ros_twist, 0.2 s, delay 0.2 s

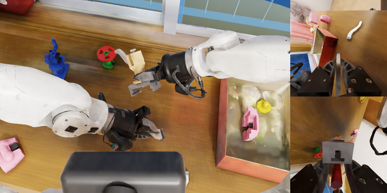R 443 0 201, 11 84 -53, -71 44 55, 30. L 278 -37 162, 6 -72 -69, -25 66 -71, 10. Camera 0 -25 854, 49 2 -87, 2 -100 -1

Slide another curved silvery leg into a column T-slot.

right_twist: {linear: {x: 0.000, y: 0.000, z: 0.000}, angular: {x: 0.00, y: 0.00, z: 0.00}}
right_gripper: {position: 0.000}
left_twist: {linear: {x: 0.020, y: 0.029, z: 0.015}, angular: {x: 0.02, y: -0.14, z: -0.05}}
left_gripper: {position: 0.000}
